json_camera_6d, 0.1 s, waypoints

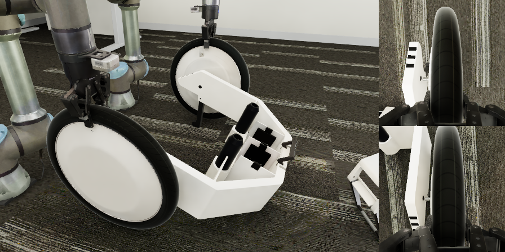R -226 -19 688, 3 83 56, -38 53 -76, 46. L 88 -376 1331, -3 90 43, 38 -39 84, 46. Camera 707, 0 -87 -49
{"right": {"position": [-0.226, -0.019, 0.688], "rotation": [0.924, 0.188, -0.332, -0.380, 0.527, -0.760], "gripper": 0.046}, "left": {"position": [0.088, -0.376, 1.331], "rotation": [-0.924, -0.190, 0.331, 0.380, -0.391, 0.838], "gripper": 0.046}}

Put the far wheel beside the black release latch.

{"right": {"position": [-0.222, -0.021, 0.692], "rotation": [0.924, 0.189, -0.331, -0.380, 0.530, -0.758], "gripper": 0.006}, "left": {"position": [0.085, -0.373, 1.326], "rotation": [-0.925, -0.188, 0.330, 0.379, -0.389, 0.840], "gripper": 0.005}}
